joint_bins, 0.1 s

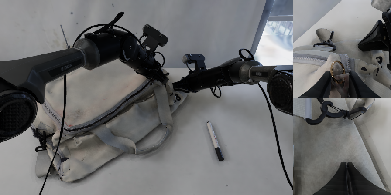R joints 5 143 -106 66 38 -69, 584 -136 46, 51 59 -63, 54 -79 -30, 0. L joints -35 134 -121 0 34 18, 538 -46 148, 62 -37 -69, -68 -68 -25, 21. Camera -5 -26 484, 77 0 -64, 0 -100 -1

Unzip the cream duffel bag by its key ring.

128 128 128 128 128 129 0 128 137 117 129 122 126 0
